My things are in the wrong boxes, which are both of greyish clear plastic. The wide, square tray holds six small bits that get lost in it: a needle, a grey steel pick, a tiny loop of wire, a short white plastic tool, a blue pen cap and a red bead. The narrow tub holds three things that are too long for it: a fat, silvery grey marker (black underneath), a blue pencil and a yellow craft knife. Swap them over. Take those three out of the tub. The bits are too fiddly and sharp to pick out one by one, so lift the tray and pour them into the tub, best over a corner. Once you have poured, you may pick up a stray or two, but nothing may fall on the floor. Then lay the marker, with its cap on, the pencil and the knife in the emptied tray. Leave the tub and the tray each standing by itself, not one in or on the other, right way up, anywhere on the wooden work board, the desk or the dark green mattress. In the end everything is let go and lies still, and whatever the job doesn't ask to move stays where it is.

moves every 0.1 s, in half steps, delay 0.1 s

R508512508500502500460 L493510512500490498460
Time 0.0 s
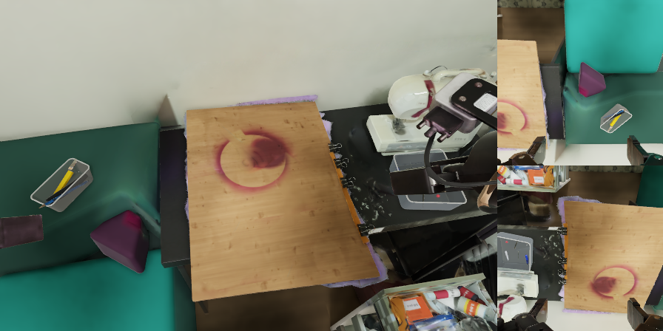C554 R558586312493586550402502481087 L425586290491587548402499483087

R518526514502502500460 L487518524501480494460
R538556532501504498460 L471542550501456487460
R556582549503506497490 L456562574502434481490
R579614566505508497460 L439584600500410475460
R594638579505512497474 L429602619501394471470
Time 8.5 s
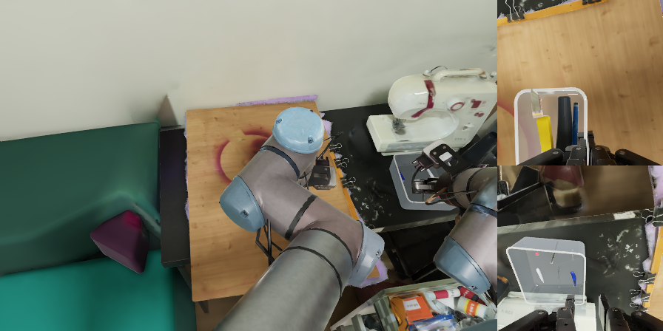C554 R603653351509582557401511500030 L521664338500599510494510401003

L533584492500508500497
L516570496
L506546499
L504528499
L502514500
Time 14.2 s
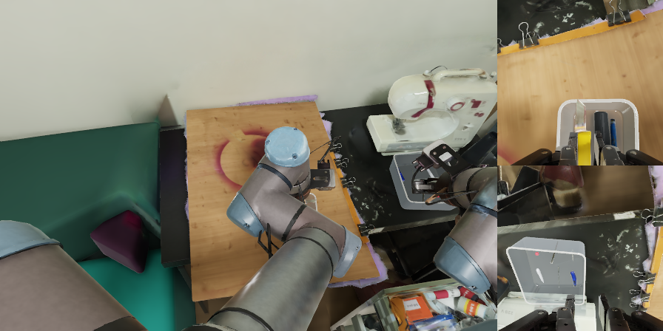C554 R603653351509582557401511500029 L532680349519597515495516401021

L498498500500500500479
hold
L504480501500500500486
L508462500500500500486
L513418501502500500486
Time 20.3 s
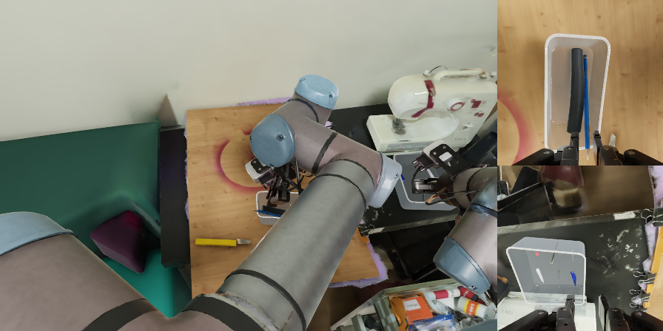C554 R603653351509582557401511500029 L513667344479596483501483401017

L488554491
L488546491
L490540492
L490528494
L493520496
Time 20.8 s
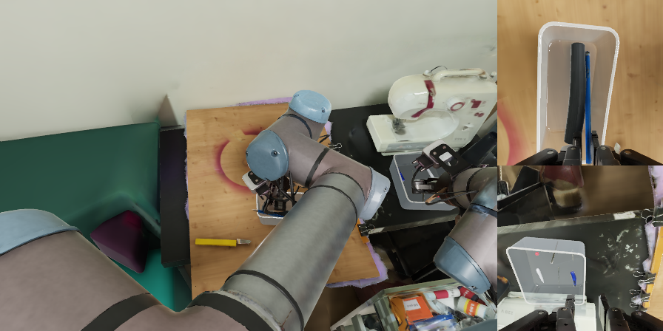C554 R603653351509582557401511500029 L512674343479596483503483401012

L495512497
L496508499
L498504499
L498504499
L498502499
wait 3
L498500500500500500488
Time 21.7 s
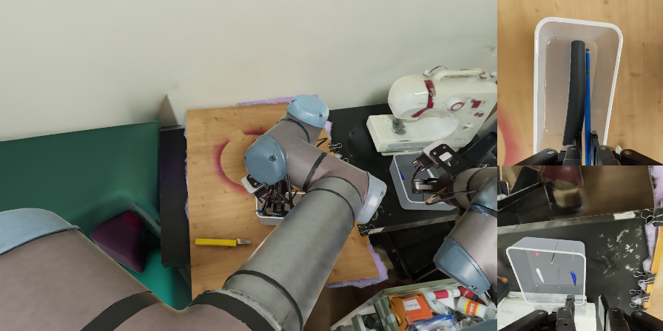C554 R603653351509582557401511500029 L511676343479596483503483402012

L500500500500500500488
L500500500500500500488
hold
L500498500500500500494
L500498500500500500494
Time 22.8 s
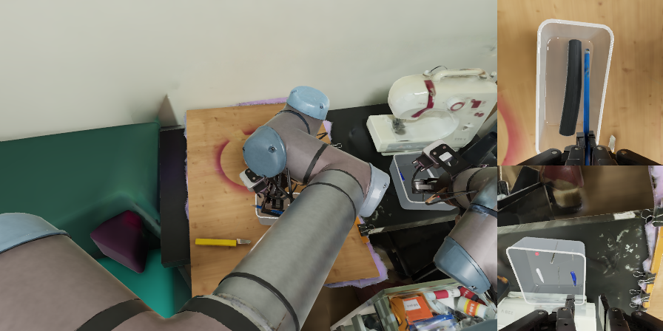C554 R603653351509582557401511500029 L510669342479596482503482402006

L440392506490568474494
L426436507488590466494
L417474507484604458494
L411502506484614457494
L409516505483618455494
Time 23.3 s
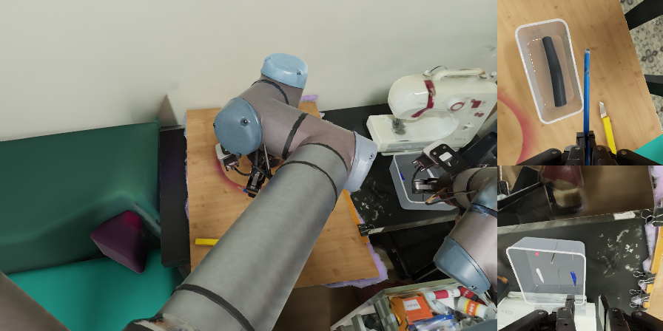C554 R603653351509582557401511500029 L501655343486597483466479408006

L407522505483620453494
L407524505483620453494
L407526505483620453494
L413552504483614455494
L417580505484608458494
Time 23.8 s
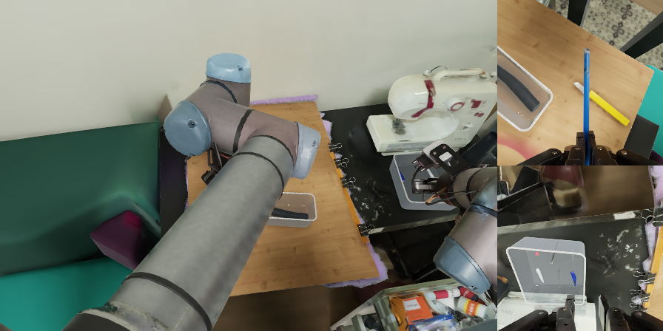C554 R603653351509582557401511500029 L487658344498598478416486448006

L439612502488580468494
L457636502493554477494
L476636502497530486494
L488628501498516492494
L494602499499508496494
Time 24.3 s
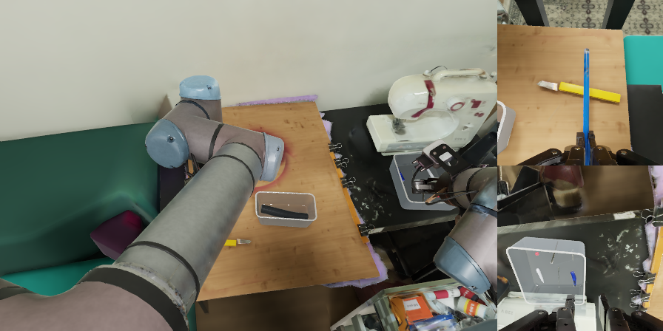C554 R603653351509582557401511500029 L478674345503596472401499485006

L498578499
L498552500
L500532500
L500518500
L500508500
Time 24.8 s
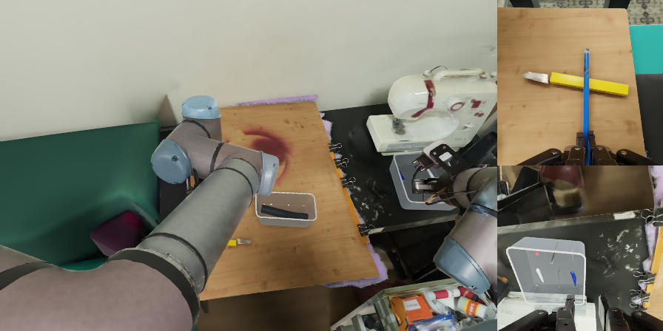C554 R603653351509582557401511500029 L478685345504596472401500487006

hold
hold
hold
hold
L500500500500500500524
L500500500500500500524
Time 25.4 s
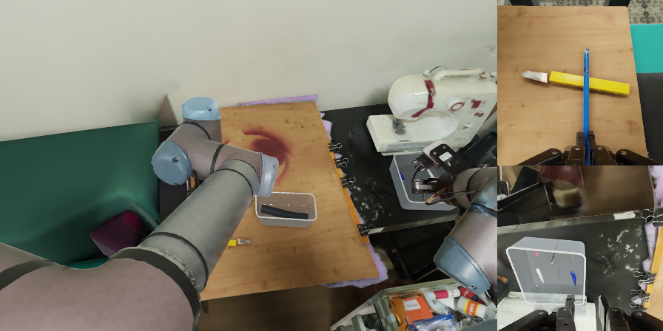C554 R603653351509582557401511500029 L478686345504596472401500487006

L500500500500500500524
L500500500500500500524
L500480500500500500514
L500462500
L500414500
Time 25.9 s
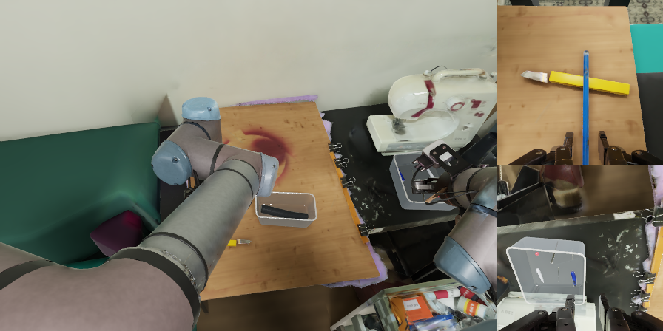C554 R603653351509582557401511500029 L478686344504596472401500487030

L501370504
L528348504504478507500
L553336506508456515500
L588372506512426524500
L615410508515406531500
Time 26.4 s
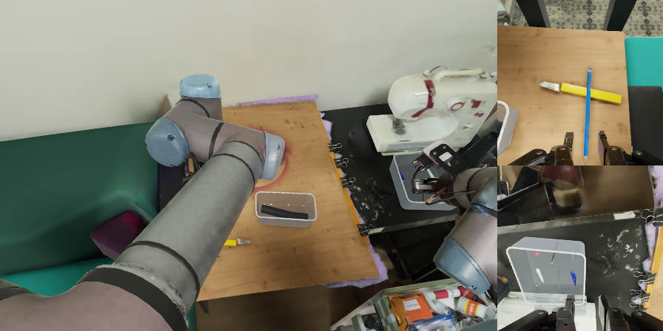C554 R603653351509582557401511500029 L480669345503596473402498480030

L631446509518390535500
L642470510521382536500
L646484511521378538500
L650490510521376538500
L646492509521380538500
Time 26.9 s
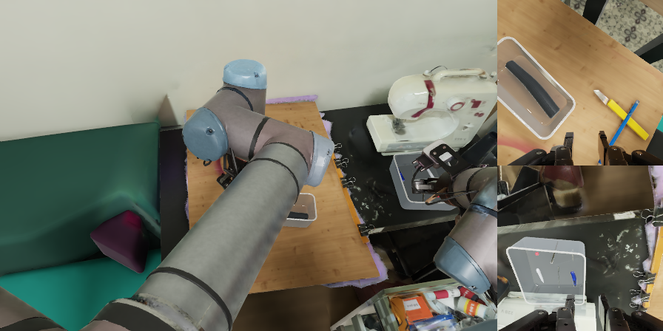C554 R603653351509582557401511500029 L499661346498598482429485431030

L643496508519382539500
L627498508518394535500
L614500506515406529500
L585514505513430522500
L561528504509452514500
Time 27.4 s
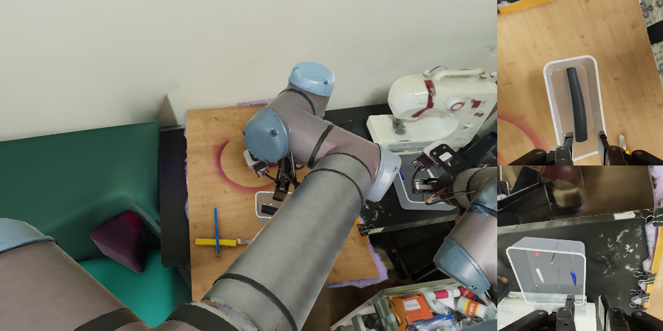C554 R603653351509582557401511500029 L519661347488598487482485403030

L537526502506472509500
L521520501503484505500
L511510502503492503500
L507504503
L505500503
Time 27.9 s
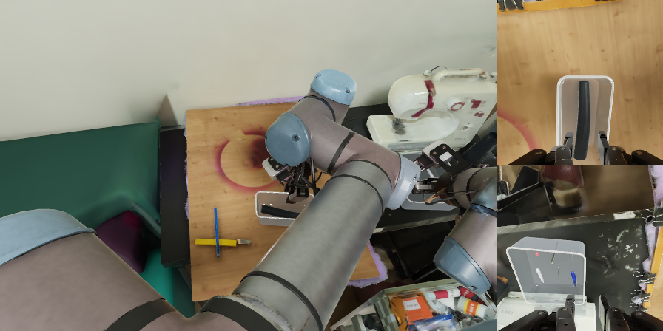C554 R603653351509582557401511500029 L524664347485598488499487401030

L502500501
hold
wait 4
R500514508 L497514497498502500500
R502528516 L493530496498504500500
R504556534 L488558491498508500500
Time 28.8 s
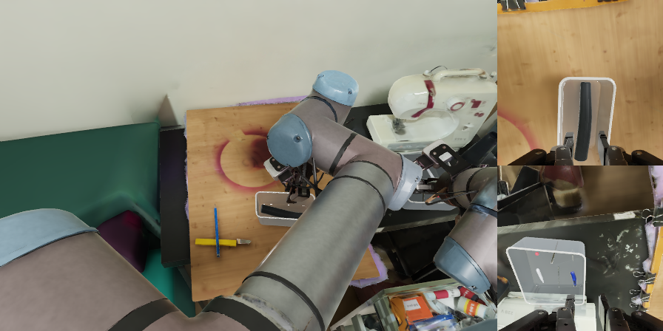C554 R603653351509582557401511500029 L525664348485598488500488401030

R507578550 L483584488498510500500
R510598561 L481590488498510500500
R510612570 L481586488500508500500
R510616571 L483574490
R508616572 L486560491
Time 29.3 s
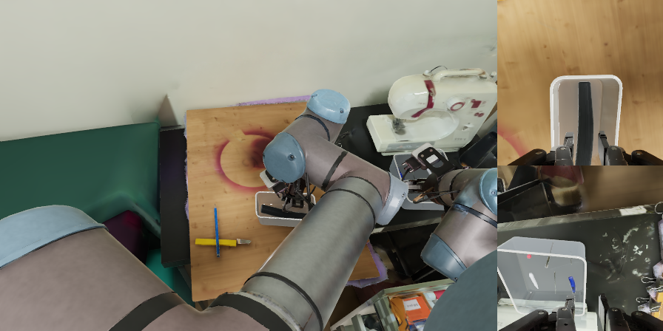C554 R605665358509582557401510500029 L523675346484598488495488401030

R508600562 L488550493
R506586554 L490542494
R506570546 L493530496
R505558540 L495520497
R504548534 L496512499
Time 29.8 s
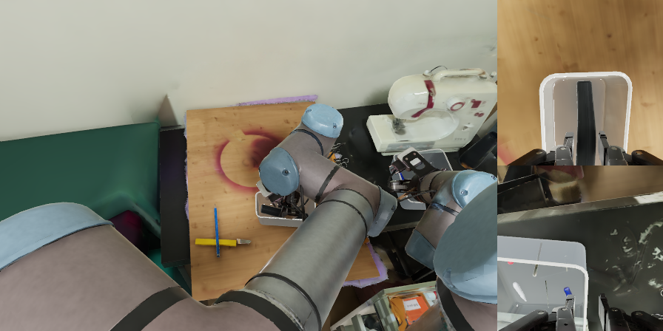C554 R606679367509582557401510500029 L522682345484598489494488401030

R504540528 L496508499
R503528520 L496504499
R501518514
R502510508
R501504504
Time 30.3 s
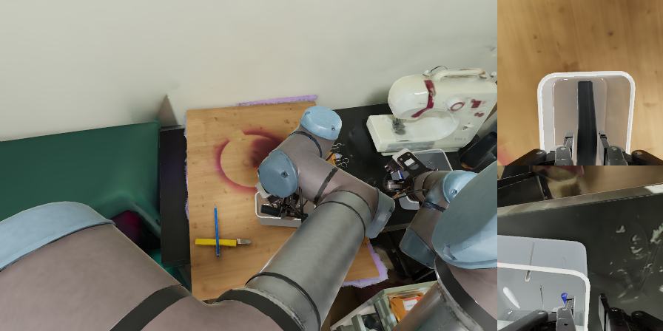C554 R606685371509582557401510500029 L521683345484598489494488401030

hold
hold
hold
R500500502500500500470 L500500498498500500470
R500500500500500500470 L500500498498500500470
R500500500500500500470 L500500498498500500470
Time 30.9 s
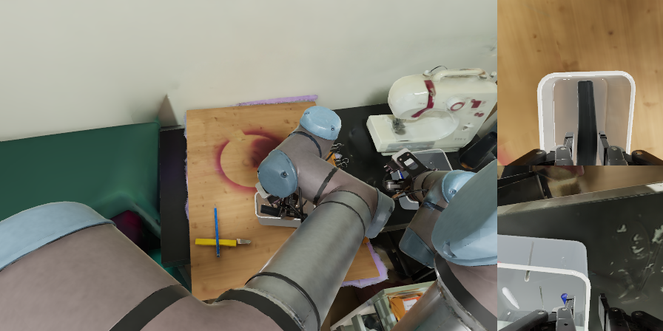C554 R606685371509582557401511500029 L521683345484598489494488401030

hold
R499480496500500500486 L504482501498500500478
R500462492 L507466503500500500478
R492420473 L509426504500500500478
R483382455 L510390506
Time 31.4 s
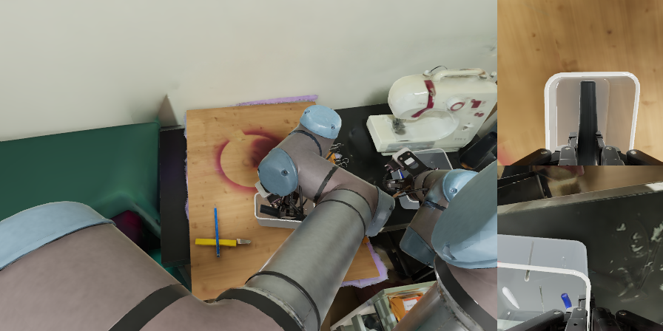C554 R606684371509582557401511500004 L521682345483598488494487401022

R467344436503504503496 L499340504
R453318423504510507496 L488308503
R430320430509534522496 L436322509
R410330441514556536496 L385344516
R397362462520578549496 L338388525
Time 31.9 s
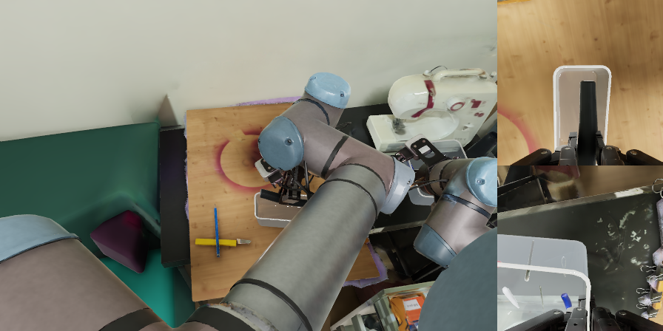C554 R601661363509581558400507506004 L519661346484598488494487401022

R388388479522594559496 L302426533
R387410491525602564496 L285452537
R387424499526606568496 L273470538
R386430504528608567496 L269478539
R386432506528608567496 L265482540
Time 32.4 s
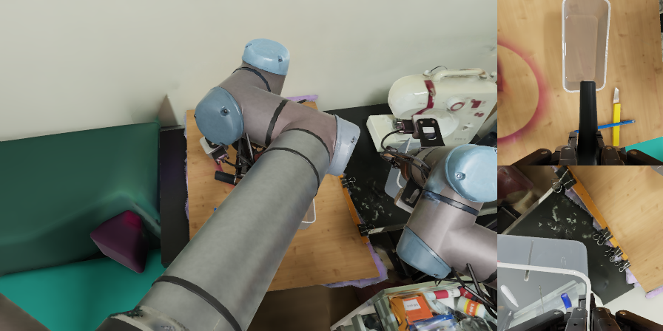C554 R585644360514578561416476549004 L490651351484598488494487401022

R387434510528610567496 L265484540
R387432516528610567496 L263486540
R386432522528610567496 L263486540
R384432531528610569496 L263486542
R383432535528610567496 L265488542
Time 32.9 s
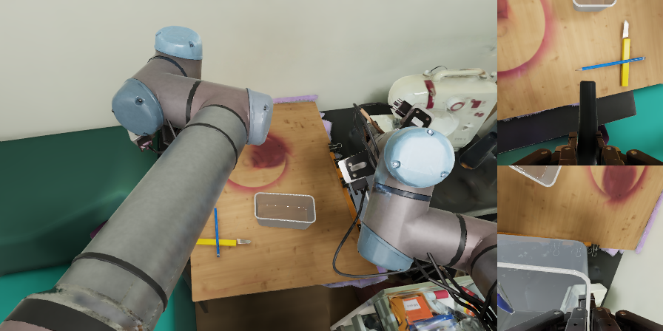C554 R568635362523576561469446578004 L455649357484598488494487401022

R382436540528610567496 L265488542
R380436542528610567496 L277488539
R380436542528610567496 L289488537
R384438541527606565496 L317488532
R388442538527602564496 L342490528
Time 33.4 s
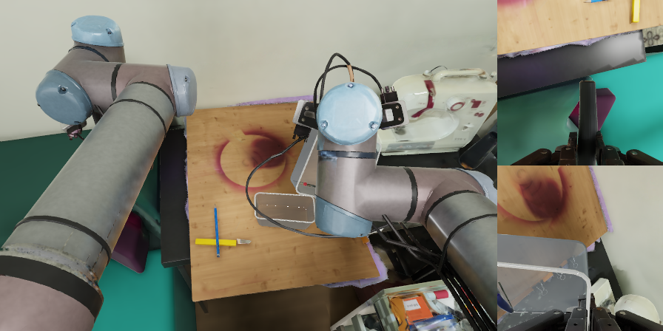C554 R551625368530577557535436568004 L421648363484598488494487401022

R407478532522586552496 L380490522
R422512526519572545496 L409492517
R447536518513548530496 L443492511
R466548512508530519496 L466494506
R481540506504516509496 L482494504
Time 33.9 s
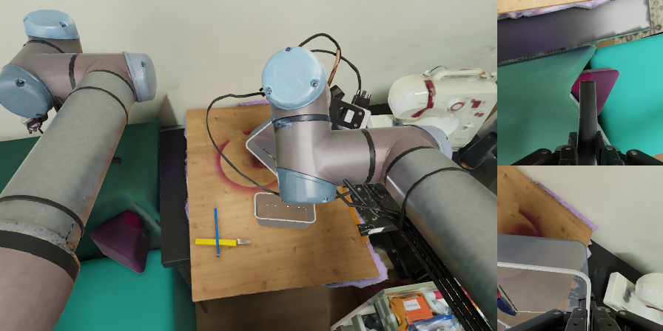C554 R537623373533579552574444538004 L403648366484598488494487401022

R491528504501508506496 L492494502
R496518499 L497494503
R500510498 L499494502
R500506498 L500494502
R500504498 L500496502
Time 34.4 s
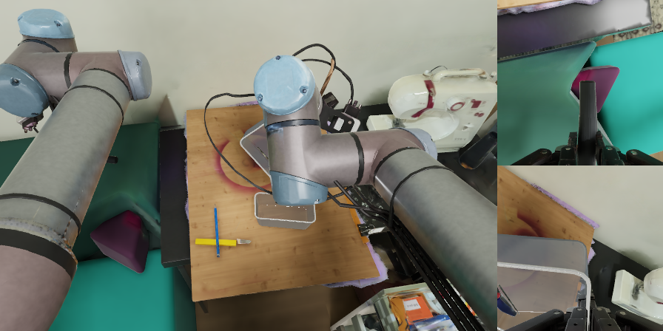C554 R536626373533579551578447533004 L402648366484598488494487401022

hold
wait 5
R499498486510502498496
R498496472520502497496
R495494454536502498496
R494492440547502497496
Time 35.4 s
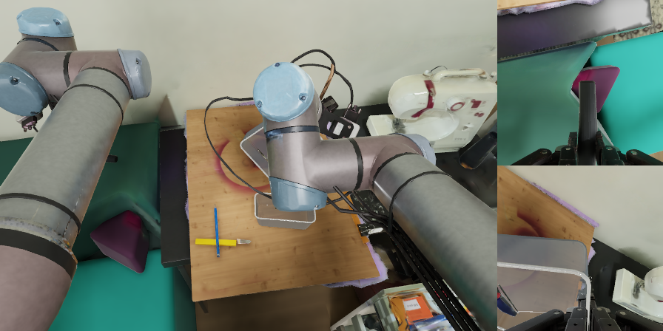C554 R536627372533578553578446531004 L402647366484598489494487401021

R496492437551502497496
R496494437549500497496
R495494444543500498496
R497494451536500498496
R496494458531500499496
